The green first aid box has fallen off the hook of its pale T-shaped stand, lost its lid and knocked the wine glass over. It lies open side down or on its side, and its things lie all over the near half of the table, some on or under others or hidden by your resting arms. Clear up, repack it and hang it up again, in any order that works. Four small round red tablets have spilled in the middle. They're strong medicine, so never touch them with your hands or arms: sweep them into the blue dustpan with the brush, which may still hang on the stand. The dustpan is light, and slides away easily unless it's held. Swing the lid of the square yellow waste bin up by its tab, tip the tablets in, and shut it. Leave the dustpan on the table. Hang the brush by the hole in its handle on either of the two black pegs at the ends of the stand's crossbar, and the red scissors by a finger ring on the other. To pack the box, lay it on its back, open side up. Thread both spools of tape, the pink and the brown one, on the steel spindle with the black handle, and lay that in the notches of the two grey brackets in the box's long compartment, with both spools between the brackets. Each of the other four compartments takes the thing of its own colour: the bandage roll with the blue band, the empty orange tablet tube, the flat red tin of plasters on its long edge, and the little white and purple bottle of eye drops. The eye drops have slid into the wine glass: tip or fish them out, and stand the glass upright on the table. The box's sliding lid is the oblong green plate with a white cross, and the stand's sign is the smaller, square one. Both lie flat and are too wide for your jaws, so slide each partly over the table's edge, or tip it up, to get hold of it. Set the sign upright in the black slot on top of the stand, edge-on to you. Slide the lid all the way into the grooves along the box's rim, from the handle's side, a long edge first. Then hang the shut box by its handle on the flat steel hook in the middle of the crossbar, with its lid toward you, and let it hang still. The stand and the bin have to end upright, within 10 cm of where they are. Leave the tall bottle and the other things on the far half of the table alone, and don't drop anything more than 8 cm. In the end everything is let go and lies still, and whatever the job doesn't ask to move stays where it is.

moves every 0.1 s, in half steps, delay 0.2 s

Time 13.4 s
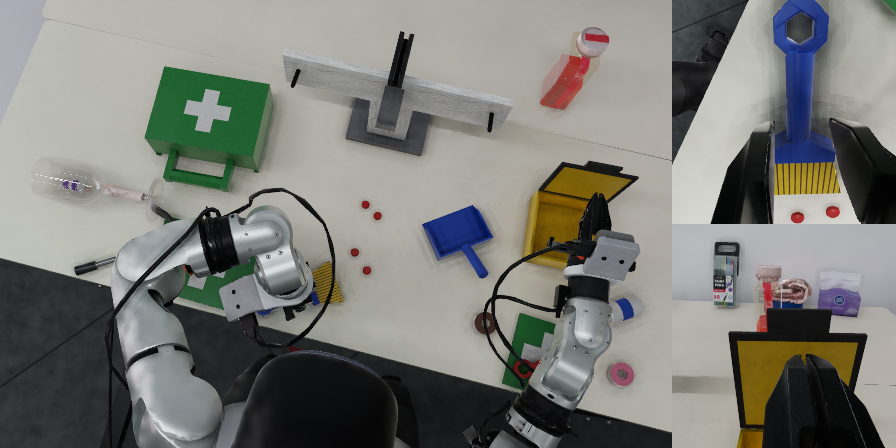C575 R582698310522499598598500478000e550707229 L483733285502600500467501594030e446680285

L499506498500502500471e497484503
L499506498500502500484e497484505
L495506497501502502488
L496506495498500501488
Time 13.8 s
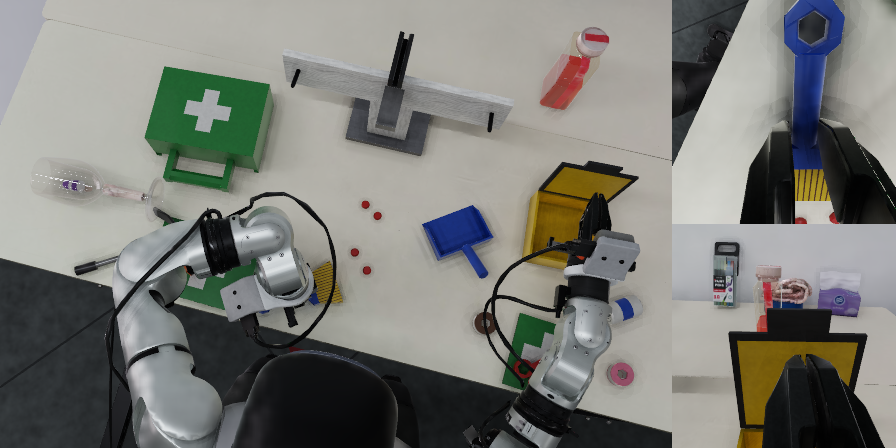C575 R582698310522499598598500478000e550707229 L483734286502600501467500595013e446680285

L496504495498500501488
L497504497
L497504497
L497504497
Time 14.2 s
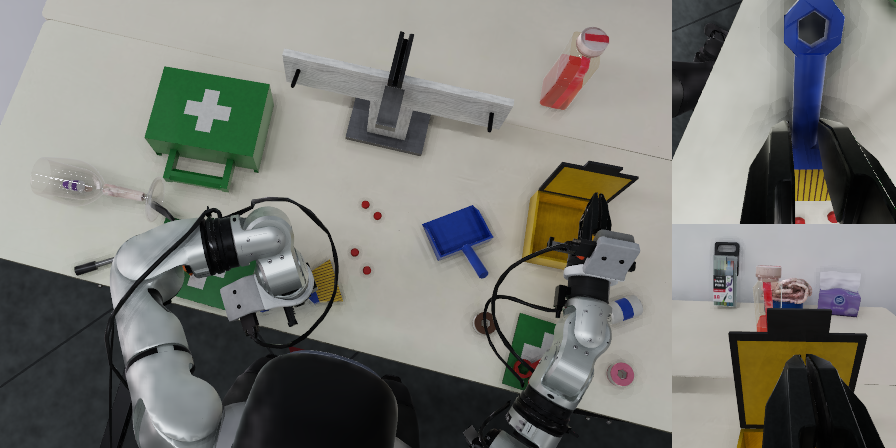C575 R582698310522499598598500478000e551707228 L483734286502600501468500595013e445678286

L497504497
R488502503491490484514 L497484497
R479504506486482466506 L499464496
R467508507480472452509 L498468494
R463512508479470446500 L500486492
R460514507478466442516 L498498494
R460516507479464441512 Le499478504
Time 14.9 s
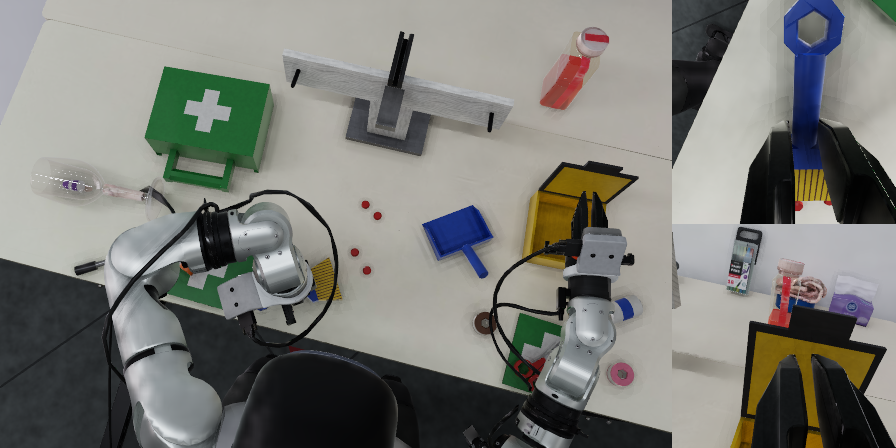C575 R578698311508504600597477493010e554704227 L483730285502600500468501595013e445675286

R462516504479462439513 Le499474504
R461516503479462439507
R463514502481462439500
R465516500481462439500
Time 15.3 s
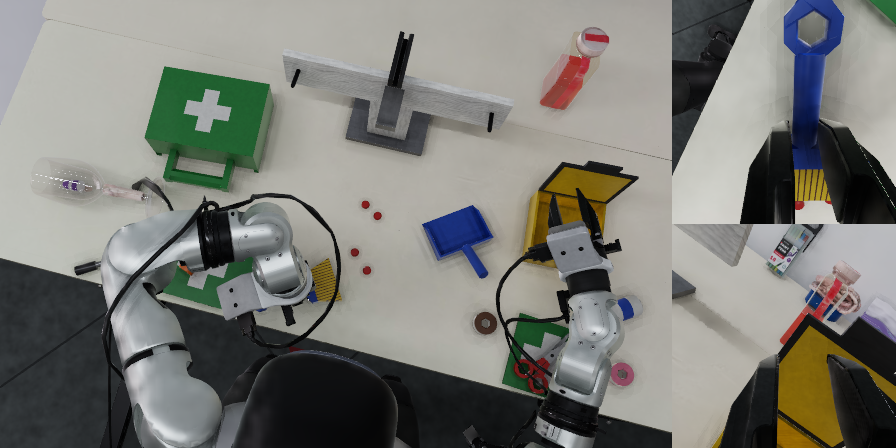C575 R571701312488518598581445519027e560699226 L483729285502600499468501595013e445673287

R466516499481462439500
R468516497481462441500
R470518496481462441500
R473518493481462441500 Le501482504
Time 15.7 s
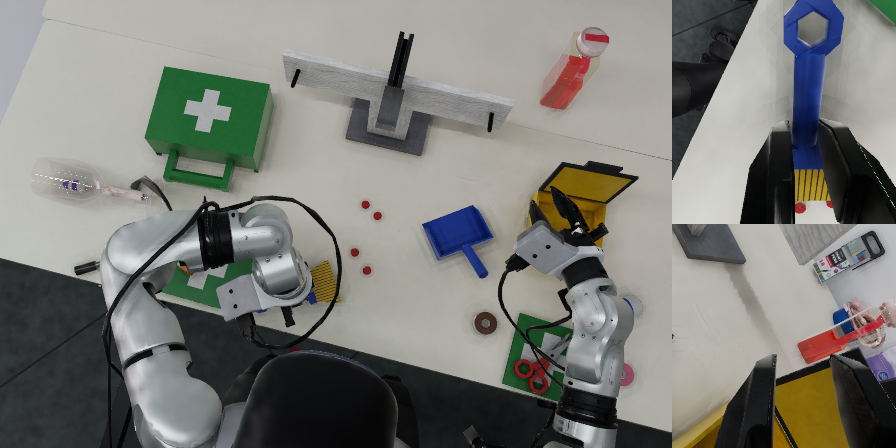C575 R564703312474535590550425543027e565694228 L483729285502600499468501595013e445672287

R475518491483462440500 Le501480504
R478518489483462440500
R478518489483460440500 L499504496
R482518488483460440500
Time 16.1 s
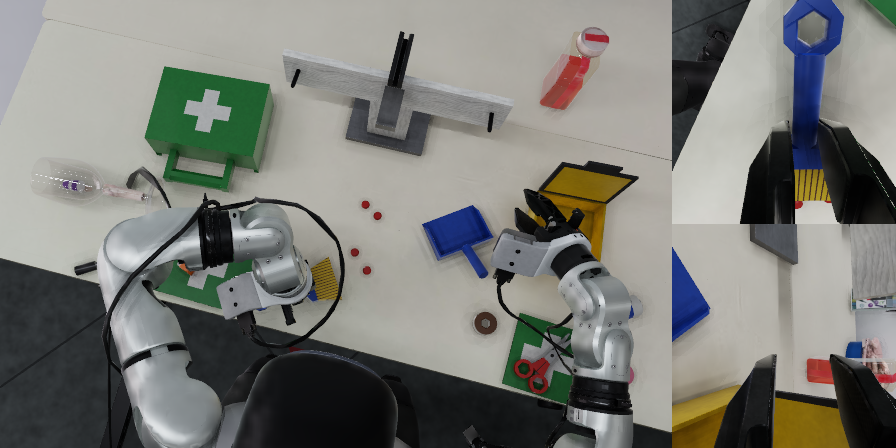C575 R558705311468554578509420559027e568688231 L483729285502600500468501595013e445670287

R484520486484460442500
R485520483484460442500
R487518483486460442500
R489516482486458442500
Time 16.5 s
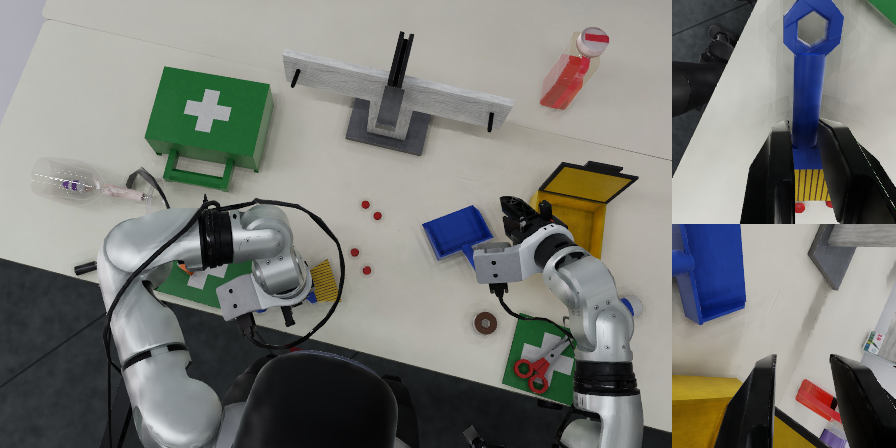C575 R553708309470571564466430562027e569683235 L482730285502600499467501595013e445670287

R489514482488458441500
R491514482488458441500 Le502486501
R493514481488456443500 Le502484501
R493514483488456443500
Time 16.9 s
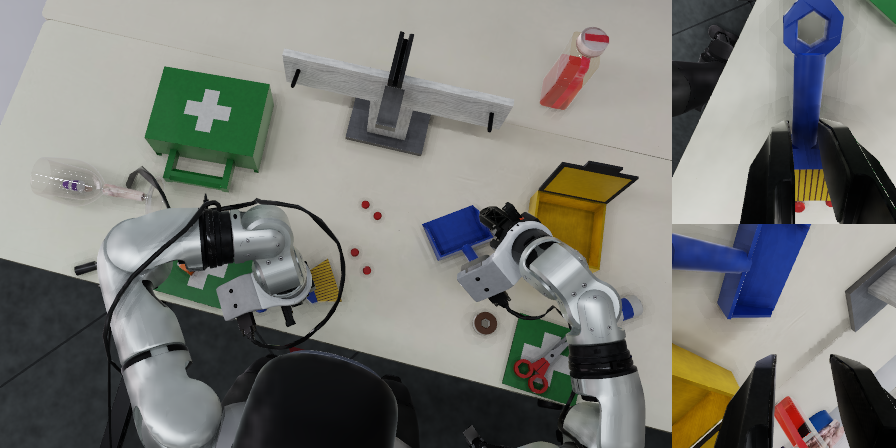C575 R549711305481584551429452552027e569680240 L483729285502600499468501595013e445670287

R493514483486454444500 L497504497
R493514483488454443500
R496514485489454445500
R498514484489454445500
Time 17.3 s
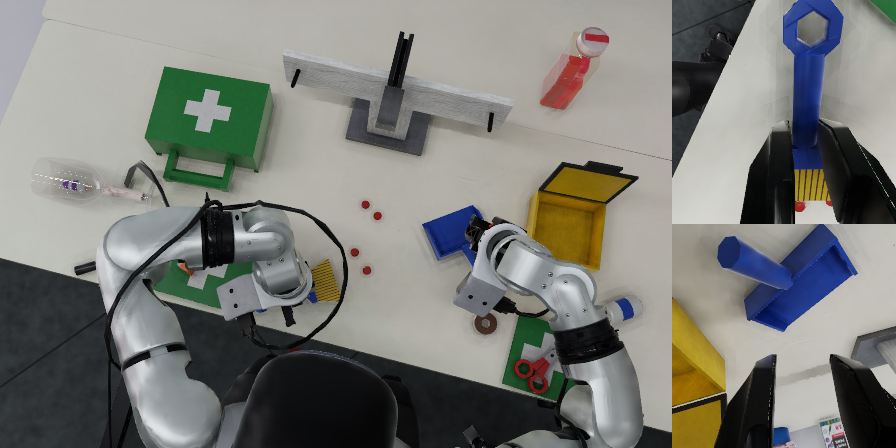C575 R546713302497591541406484530027e568677245 L483729285502600500468501595013e446668288

R498510486489454447500
R498510486489454447500
R499510488489454447500
R501510487490454449500e485474529
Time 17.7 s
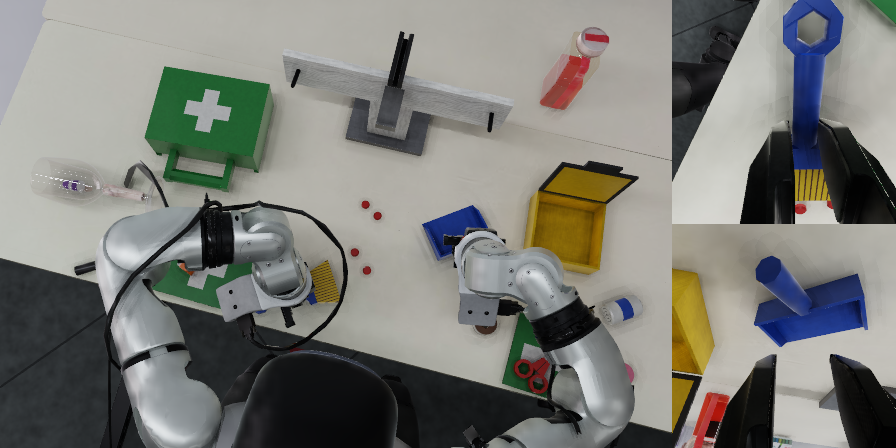C575 R544716299514592535401515500027e565675251 L483730285502600499468501595013e445668288

R503508489491456453500e487470527
R505510488490458455500
R501512489489462460500
R500508494492466463500
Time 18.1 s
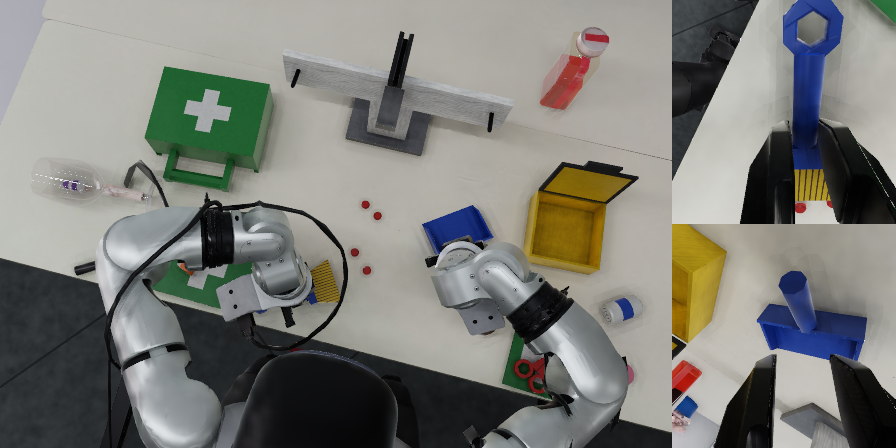C575 R543719295531588536416543467027e562672256 L483730285502600499468501595013e445668288

R505504495495470466500
R505502496495470468500e486474518 Le502488501
R504500499496472470500e484468519 Le502488501
R504504499494472472500
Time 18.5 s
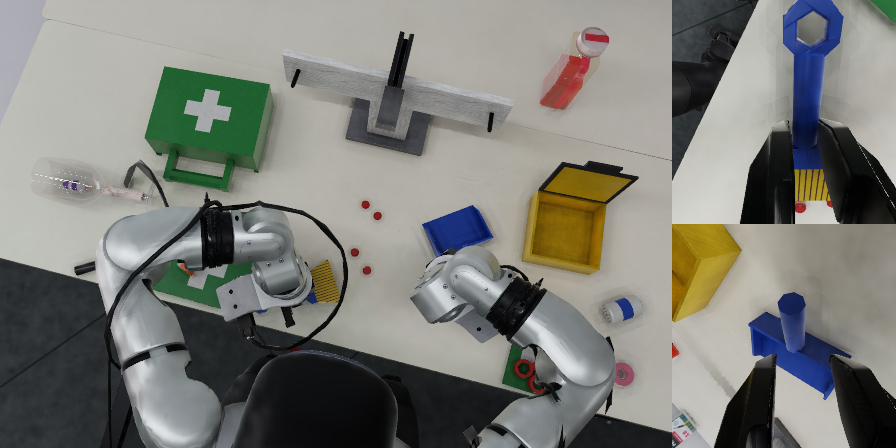C575 R543720293539584538432554451027e559671259 L483729285502600499468501595013e446668288

R503508497495484483500
R503500503502494491500
R503494510
R501492510
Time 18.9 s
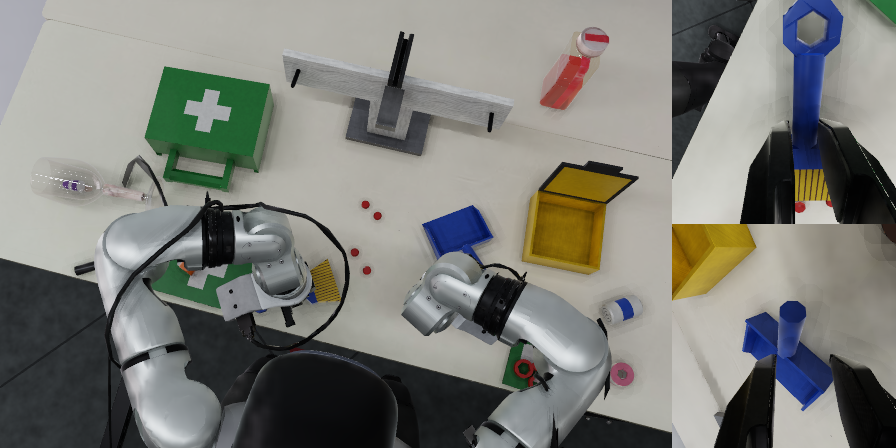C575 R543721292544581540445559440027e558669261 L483729285502600500468501595013e446667288

R501492510
R501492510
R502494508
R502496506
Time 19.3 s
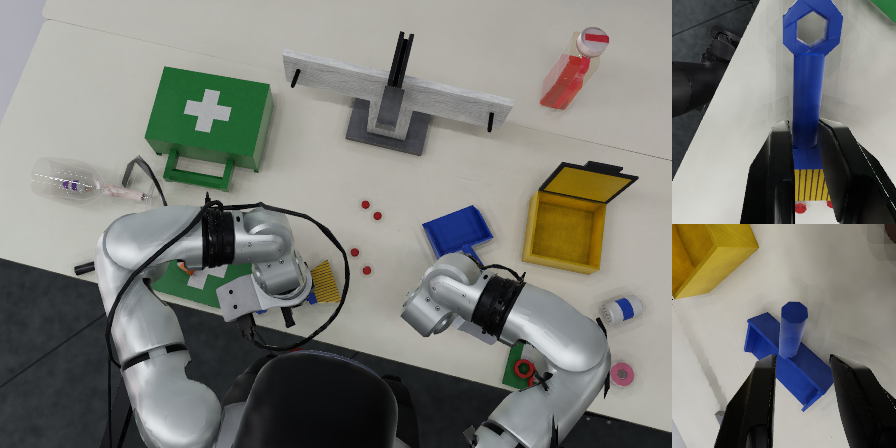C575 R543721292544580541445560441027e558668261 L483730285502600499468501595013e446667288

R500496506
R501498504
hold
hold
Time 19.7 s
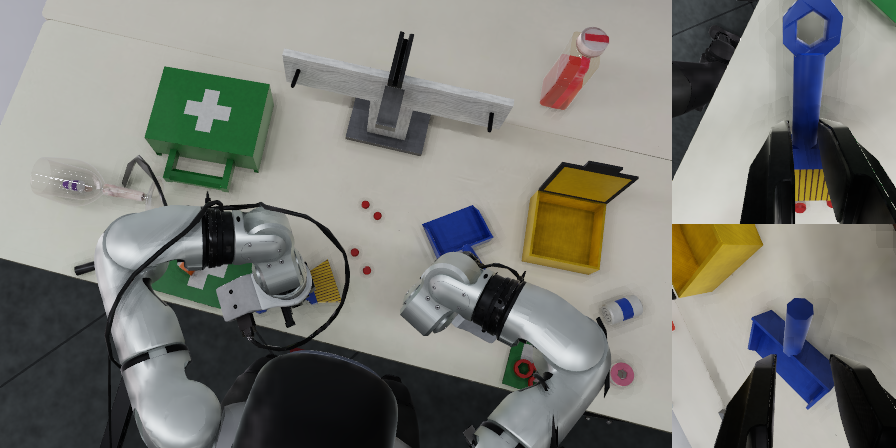C575 R543721293544580541445560442027e558668261 L483730285502600499468501595013e446667288

hold
hold
R508514508
R516524514
R520526519
